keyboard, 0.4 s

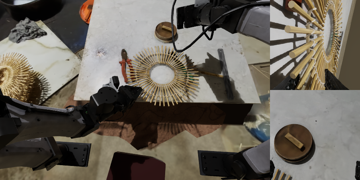R 202 372 450, -4 65 76, 99 -10 14, 94. L -3 503 189, 69 45 57, 35 -89 28, 31. Camera 703, -3 93 36, 100 3 0

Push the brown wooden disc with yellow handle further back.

L> a17 f1 s13 k2 j2 z2
